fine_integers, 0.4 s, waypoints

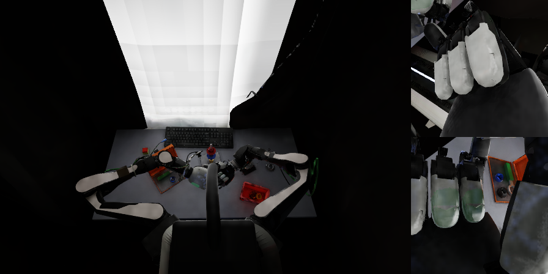R 239 11 223, 0 94 34, 55 -28 79, 42, tips 37 103 77, 40 38 86, 18 74 8, 34 71 -5, 48 69 -18. L 232 18 231, 15 -15 -98, -52 -85 6, 43, tips 28 -103 90, 32 -38 97, 16 -73 20, 28 -76 2, 48 -71 -4. Camera -169 15 1170, 55 1 -83, 2 -100 0
23923,1101,22347,-4498,-15145,-21512,4234,3692,10325,7694,4002,3796,8595,1794,7385,822,3422,7140,-536,4784,6944,-1781,23155,1791,23121,29100,-8044,2797,4301,2829,-10338,9009,3218,-3772,9733,1588,-7279,2033,2797,-7602,223,4765,-7140,-386

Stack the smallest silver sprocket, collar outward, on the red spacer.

23924,1192,22349,-4499,-15149,-21549,3243,3689,10363,7699,4001,3780,8599,1795,7385,823,3422,7140,-536,4784,6944,-1781,23387,1653,22867,29094,-8051,2803,1787,2930,-9691,8890,3246,-4384,9553,1585,-7278,2029,2797,-7602,222,4765,-7140,-386
